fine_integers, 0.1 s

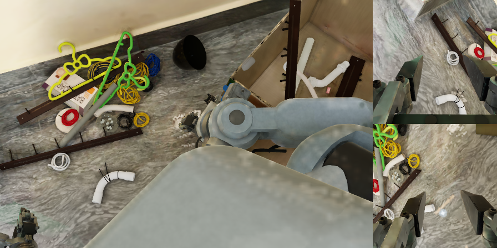R 295 -263 253, 39 -3 -92, -89 -28 -37, 43. L 427 158 258, 69 -13 -71, 33 -82 47, 47. Camera 58 -1 1202, 25 -27 -93, -72 -69 0
29457,-26266,25291,-23000,17349,-4892,4305,42664,15781,25816,25333,7106,9774,4681

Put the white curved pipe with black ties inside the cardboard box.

30617,-23258,23173,-23048,17277,-4687,4426,42665,15767,25828,25331,7100,9772,4552
